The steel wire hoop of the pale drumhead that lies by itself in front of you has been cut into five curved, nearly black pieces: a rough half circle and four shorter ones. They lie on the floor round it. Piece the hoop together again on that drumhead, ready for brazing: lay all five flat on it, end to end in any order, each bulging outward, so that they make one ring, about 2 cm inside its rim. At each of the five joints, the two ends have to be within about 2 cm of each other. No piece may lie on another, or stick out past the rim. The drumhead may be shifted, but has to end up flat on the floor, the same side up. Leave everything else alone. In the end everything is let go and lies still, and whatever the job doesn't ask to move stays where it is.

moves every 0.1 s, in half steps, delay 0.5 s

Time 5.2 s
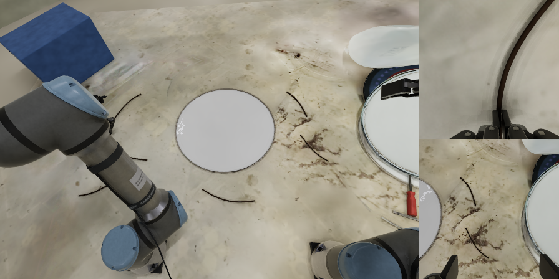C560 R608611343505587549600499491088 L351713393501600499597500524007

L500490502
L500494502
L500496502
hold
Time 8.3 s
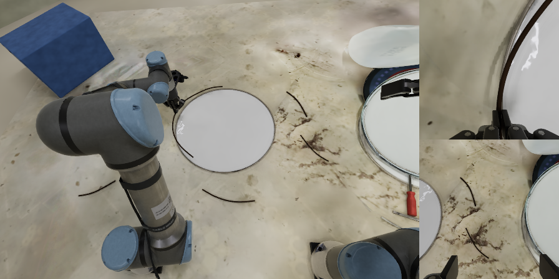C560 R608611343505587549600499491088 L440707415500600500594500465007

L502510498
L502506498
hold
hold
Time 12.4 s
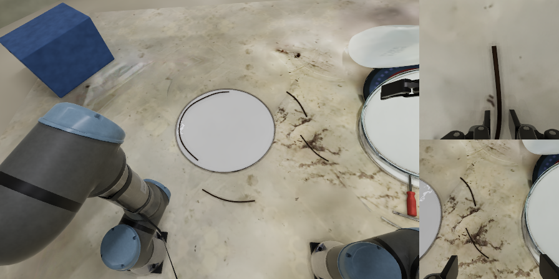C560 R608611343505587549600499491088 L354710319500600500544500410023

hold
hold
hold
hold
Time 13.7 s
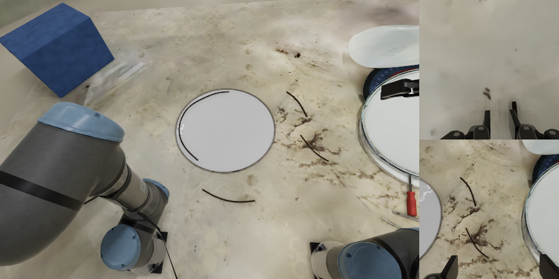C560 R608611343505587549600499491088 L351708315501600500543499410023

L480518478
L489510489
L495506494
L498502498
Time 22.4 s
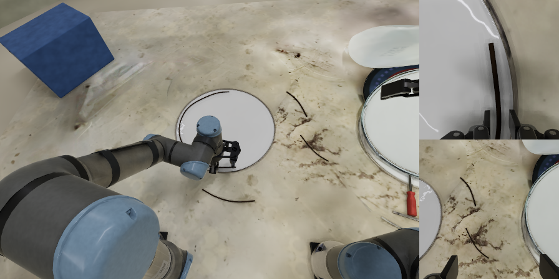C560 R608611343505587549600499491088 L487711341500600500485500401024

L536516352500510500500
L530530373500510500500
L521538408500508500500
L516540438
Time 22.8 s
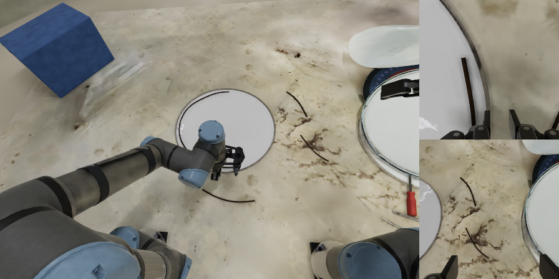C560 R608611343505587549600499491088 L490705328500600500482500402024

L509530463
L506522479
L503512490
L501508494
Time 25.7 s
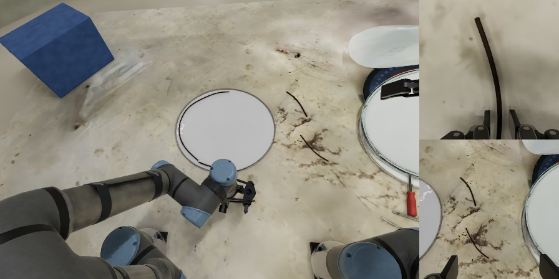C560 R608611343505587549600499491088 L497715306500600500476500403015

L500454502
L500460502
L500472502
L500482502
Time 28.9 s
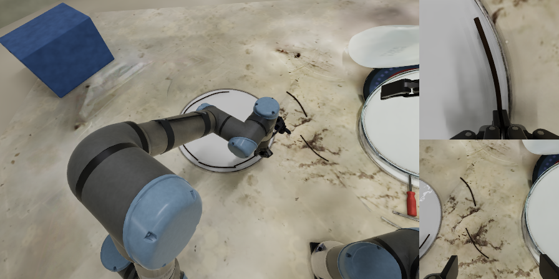C560 R608611343505587549600499491088 L532708354500600500565500424006

L500506502
hold
hold
hold
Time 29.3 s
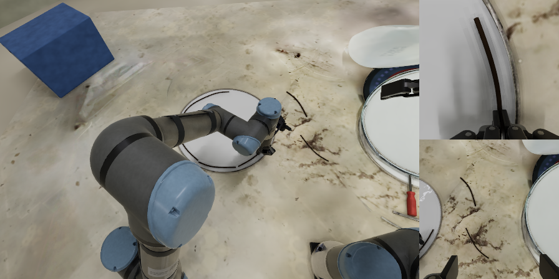C560 R608611343505587549600499491088 L533713357500600500570500428006

hold
hold
hold
R497512514498498500492 L500498500500502500518
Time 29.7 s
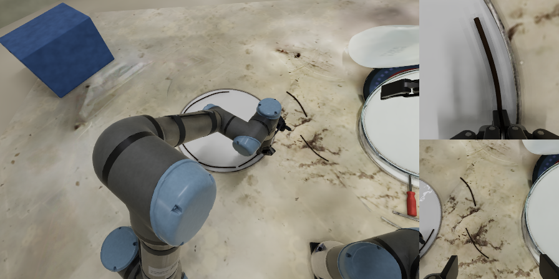C560 R608611343505587549600499491088 L534713357500600500570500429006

R494524527494496501492 L500498500500502500518
R487550555488490501483 L492480499500502500518
R481574578484486501483 L486464499500500500518
R474604609480484502480 L454440502500500500512
R470626631478482500483 L426422503
R467642646478482500480 L380416505
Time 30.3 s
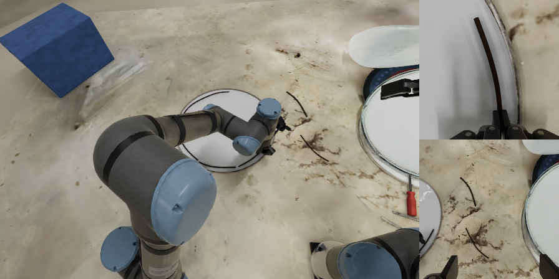C560 R608611344505587549600499491088 L534714357500600500570500429006

R466654656478480500483 L344412509
R465662658478480500480 L316416509
R465664660478480500483 L296422509
R465666660478480498480 L286430510
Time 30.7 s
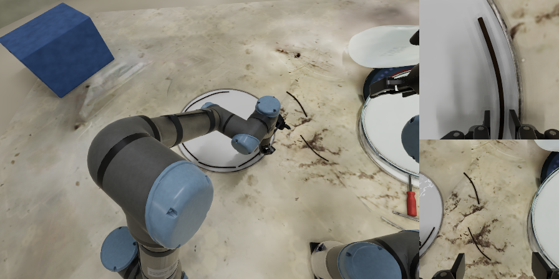C560 R606620354502590543600499497071 L531709357500600500570500428024

R465668660476480498483 L280436509
R465670658476480498480 L276442509
R464674656476480498483 L274446509
R466676654478480498483 L272450509
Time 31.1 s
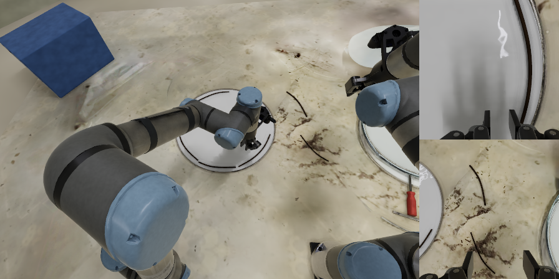C560 R601639372499594534600499505054 L512698359500600500570500428024

R466680650478480496487 L272454509
R469684643478480496492 L272458507
R469688640478480496495 L272460507
R471684623477480494500 L272462507
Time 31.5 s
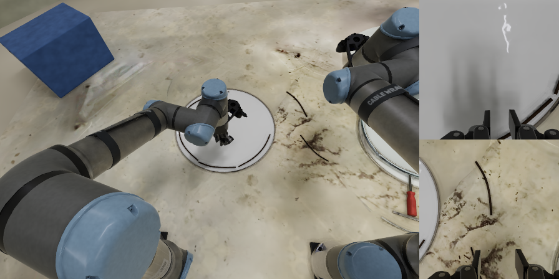C560 R597659392497597524599499514037 L485691361500600500570500428024

R474680611477480494500 L270464508
R480662584479482494500 L270466509
R486644564481484494500 L270466509
R490612541486486495500 L280470509
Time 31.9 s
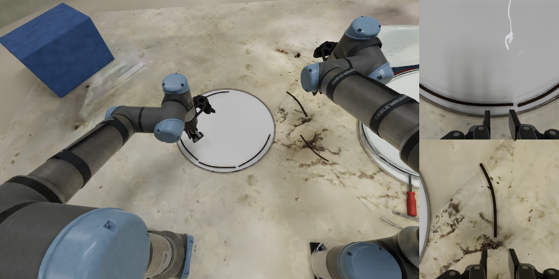C560 R593680409497599514598500522024 L458685362500600500570500428024

R494586525488490497500 L288470510
R495556514492494499500 L314474507
R497534506496496498500 L338478507
R498518504 L374484504
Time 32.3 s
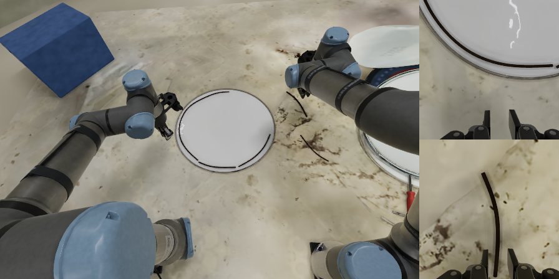C560 R591701422499600505596500529024 L430681364500600500570500428024

R498508502 L404488503
R500504502 L438492502
L464496501
L482498502
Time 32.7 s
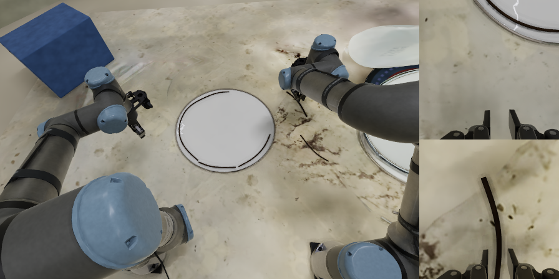C560 R590710425500600500594500533024 L406677365500600500570500428024

L492500501
hold
hold
hold
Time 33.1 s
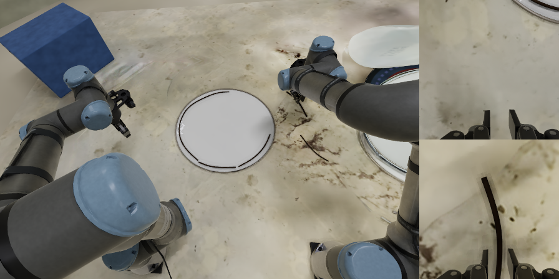C560 R590711425500600500594500533024 L395676366500600500570500428024

hold
hold
R502508502
R502518504
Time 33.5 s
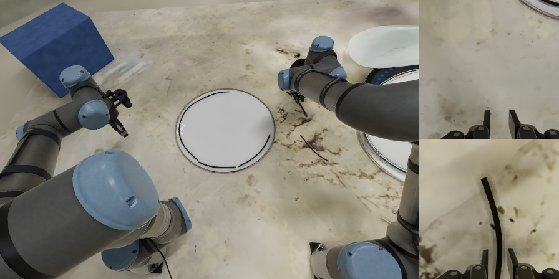C560 R590711425500600500594500534024 L393676366500600500570500428024

R502522504
R504524504
R504520504
R504516502
R504510500
R502506500
R502504500
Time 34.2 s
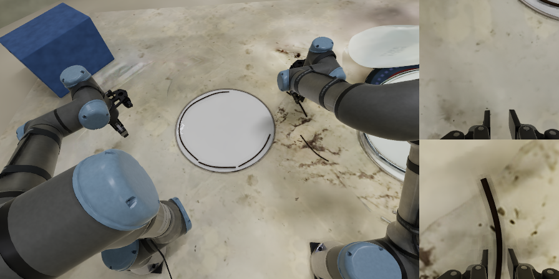C560 R590713425500600500594500534024 L394676366500600500570500428024

R502504498
R502504498498500500476
R502502498498500500476
R502500498498500500476
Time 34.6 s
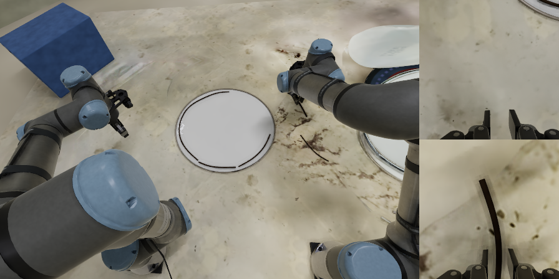C560 R590715426500600500594500534024 L394676366500600500570500428024

R500496500
R500484500500500500486
R500472502500500500493
R500458502502500500493
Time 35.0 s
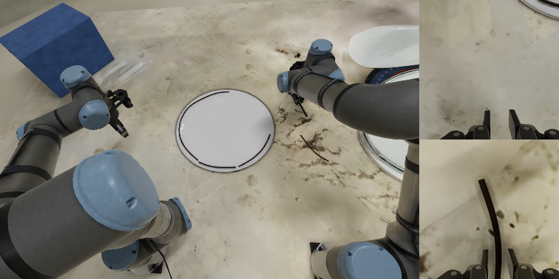C560 R590715426500600500594500534024 L394676366500600500570500428024

R498446502502500500493
R498450502
R498458502
R498470502
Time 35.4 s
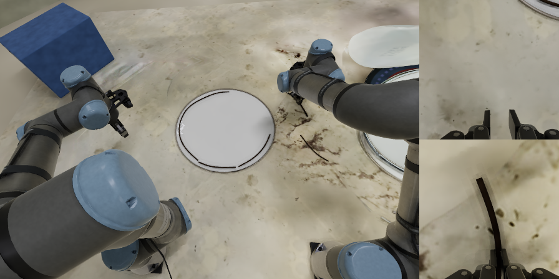C560 R590715425500600499594500534008 L394676366500600500570500428024

R498478502
R498486502
R498490502
R498492502
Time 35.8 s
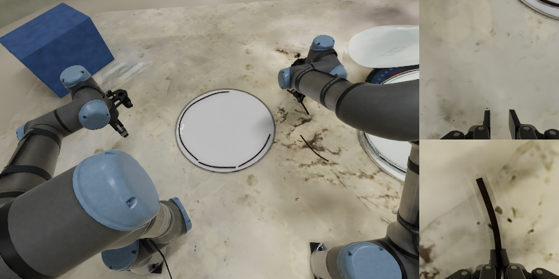C560 R590710425500600499594500534008 L394676366500600500570500428024

R498492502
R498494502
R498496502
hold
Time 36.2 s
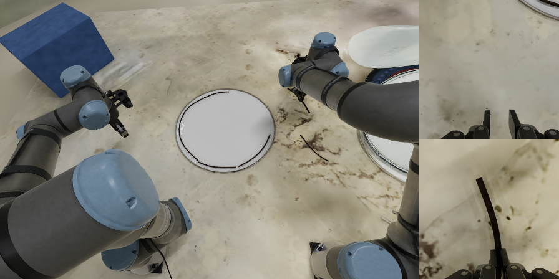C560 R590708425500600499594500534008 L394676366500600500570500428024

hold
hold
hold
R485492493500504500493
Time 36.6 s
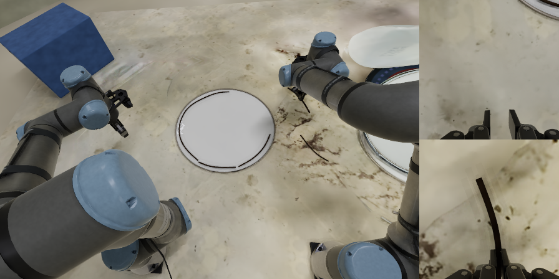C560 R590707425500600500594500534008 L394676366500600500570500428024

R473484486
R437480468500514500493
R409478450498522500493
R369484430498528500493
R339490415498532500493
R327504410500532500493
R322518406500530500493
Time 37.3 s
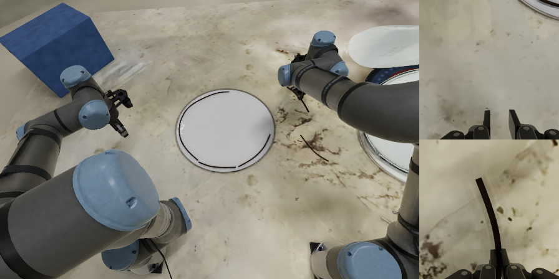C560 R588706425500600500595500532008 L394676366500600500570500428024

R346536418500526500493
R369550430500522500493
R409554448500514500493
R441554465500510500493
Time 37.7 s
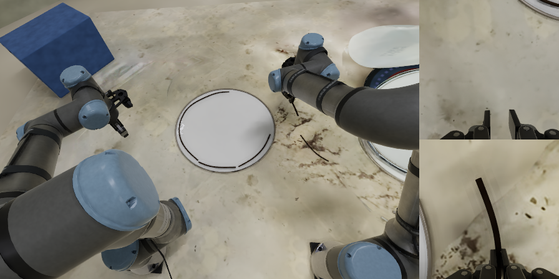C560 R572704417500600500598500521008 L394676366500600500570500428024

R466542479
R485532487
R493522493
R497514494
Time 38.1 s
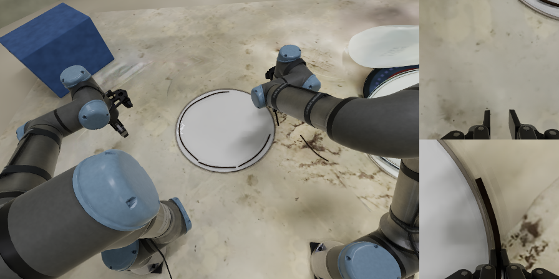C560 R554708408500600500599500511008 L394676366500600500570500428024

R500510496
R502508496
R502506496
R502504498
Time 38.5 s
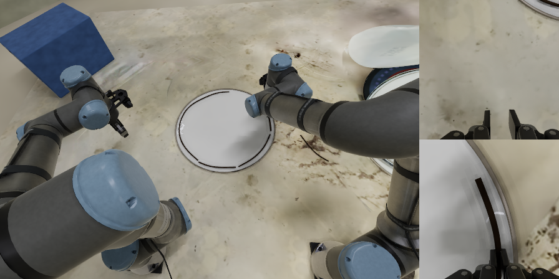C560 R549712406500600501600500508008 L394676366500600500570500428024

hold
hold
hold
hold
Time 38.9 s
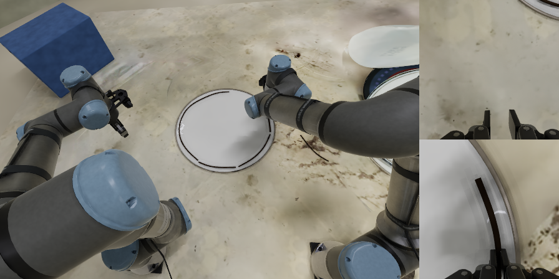C560 R549713405500600500600500508008 L394676366500600500570500428024

R500498500500500500517
R500498500500500500517
R504482496500496500517
R507466493500494500517
R526444473500486500512
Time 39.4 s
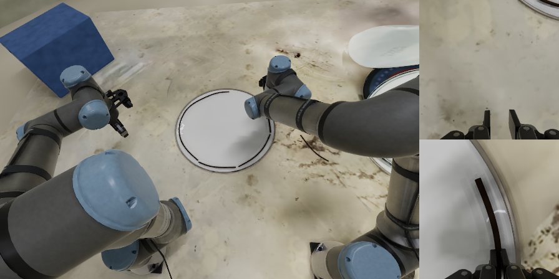C560 R549713405500600500600500508008 L394676366500600500570500428024

R542428456500480500500
R575426421500474500500
R599430394500472500500
R620446370500470500500
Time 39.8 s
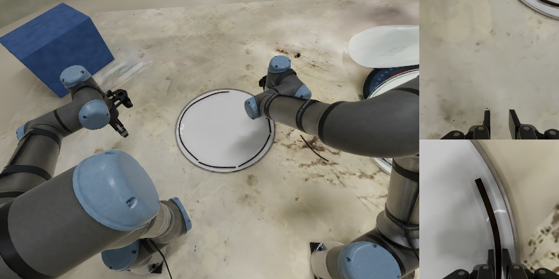C560 R550713405500600500600500509025 L394676366500600500570500428024

R635462355500468500500
R642482346500468500500
R646498344500468502500
R639518350500468502500
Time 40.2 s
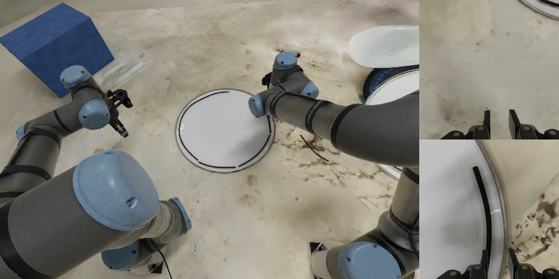C560 R555704399500600500599500517025 L394676366500600500570500428024

R629534359500466502500
R606548384500470500500
R586558406500472500500
R558556434502478500500
